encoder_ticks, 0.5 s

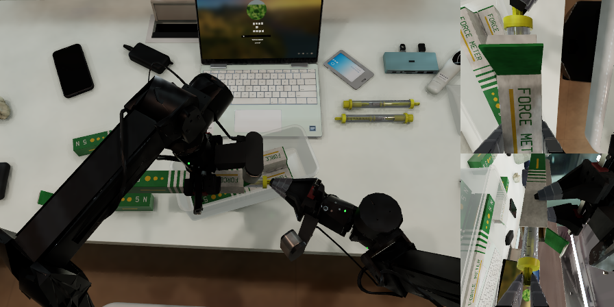R joints 35 89 24 66 -29 -91, 285 -17 167, 46 89 -1, 0 2 100, 8. L joints -33 104 105 -86 8 56, 285 97 180, -1 -16 -99, -100 -2 2, 32. Camera 3 4 850, 45 9 -89, 5 -100 -7
2444,3061,2322,2796,1722,1013,8,1670,3234,3247,1070,2136,2682,32

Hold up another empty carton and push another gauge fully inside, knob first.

2498,3078,2367,2766,1776,1015,1,1670,3234,3247,1070,2136,2682,27
